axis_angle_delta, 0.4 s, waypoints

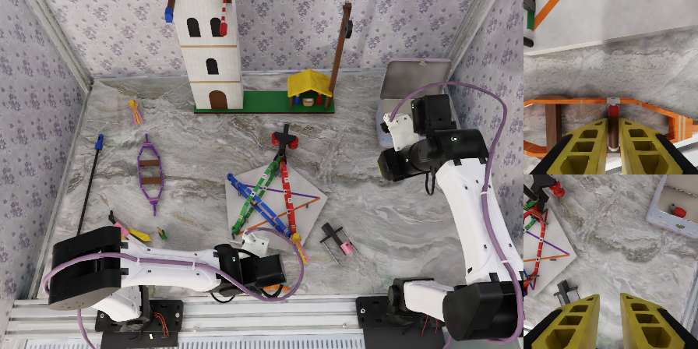R 275 -278 216, 40 11 -91, 29 -96 1, 18. L 89 47 20, 29 -11 -95, -34 -94 1, 9. Camera -152 2 953, 49 1 -87, -1 -100 -2

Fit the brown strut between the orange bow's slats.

right position: 0.0 0.0 0.0; rotation: 0.10 0.32 0.94 0.6; gripper: 1.8
left position: -0.1 0.0 -0.3; rotation: 0.31 0.95 -0.06 3.2; gripper: 0.0
